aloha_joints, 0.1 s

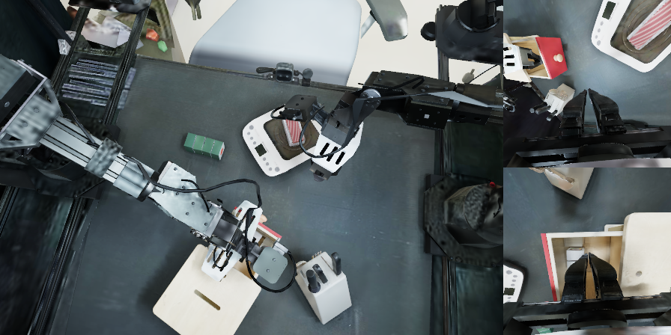R joints -19 18 13 -2 40 8, 151 -22 58, 12 29 -95, 92 -40 -1, 0. L joints -15 3 19 23 67 1, -10 102 143, 33 -15 -93, -84 40 -37, 0. Camera 178 -6 745, -29 -4 -96, -16 99 0
[-0.254, 0.044, 0.325, 0.401, 1.165, 0.020, 0.00, -0.333, 0.313, 0.228, -0.037, 0.698, 0.132, 0.00]

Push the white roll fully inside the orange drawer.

[-0.254, 0.044, 0.325, 0.401, 1.165, 0.020, 0.00, -0.330, 0.322, 0.234, -0.051, 0.685, 0.147, 0.00]
